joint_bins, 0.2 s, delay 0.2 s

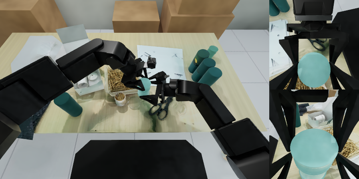R joints -14 19 23 -84 -23 57 18, 491 -23 149, 23 92 -32, 97 -24 0, 85. L joints 48 -22 -61 82 55 -55 -58, 493 -18 194, -15 -59 -79, -97 25 0, 57. Torso joints 260. Base. Camera 220 24 612, 50 -1 -86, 0 -100 1

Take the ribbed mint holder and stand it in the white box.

128 128 128 127 127 128 127 229 128 128 128 128 128 126 128 118 128 128 128 128
